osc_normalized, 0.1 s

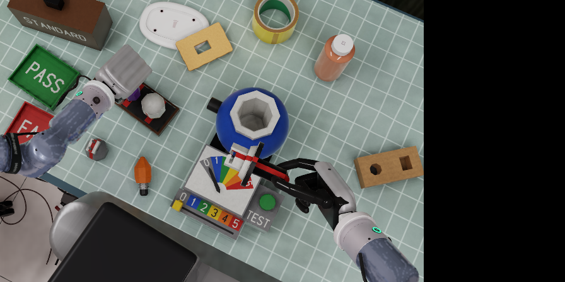R 395 -66 295, -4 100 1, 70 3 -71, 25, tips -13 72 144, -28 112 142, -27 76 81, -46 83 80, -63 89 75. L 457 282 69, -5 -3 -100, 98 -18 -4, 35, tips 13 67 143, 28 118 142, 26 80 79, 43 81 74, 61 89 69. Camera 230 -36 1109, 19 10 -98, 47 -88 0

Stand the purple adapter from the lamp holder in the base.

[0.000, 0.000, 0.000, 0.000, 0.000, 0.000, 1.00, 0.000, 0.000, 0.000, 0.000, 0.000, 0.000, 0.000, 0.000, 0.000, 0.000, 0.000, 0.000, 0.000, 0.000, 0.000, -0.003, -0.003, -0.008, 0.000, 0.000, 0.000, 1.00, 0.000, 0.000, 0.000, 0.000, 0.000, 0.000, 0.000, 0.000, 0.000, 0.000, 0.000, 0.000, 0.000, 0.000, 0.000]
